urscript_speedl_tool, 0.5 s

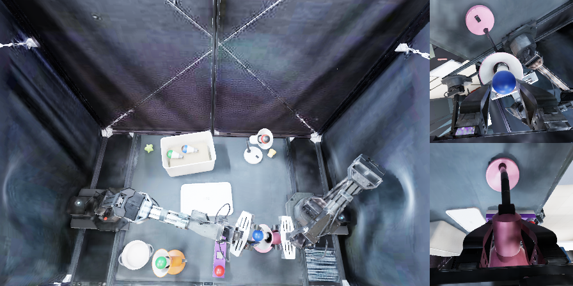R 257 1062 86, -38 92 3, -4 1 -100, 34. L 191 976 87, 70 71 2, 32 -34 89, 40. Camera 1230, 2 90 44, 100 -3 0

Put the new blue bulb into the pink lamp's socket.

speedl(in_tool([0.001, 0.000, 0.000, 0.00, 0.00, 0.00]), a=5) # right
rq_move(255) # right
speedl(in_tool([-0.007, -0.001, 0.028, -0.01, -0.12, 0.01]), a=5) # left
rq_move(254) # left
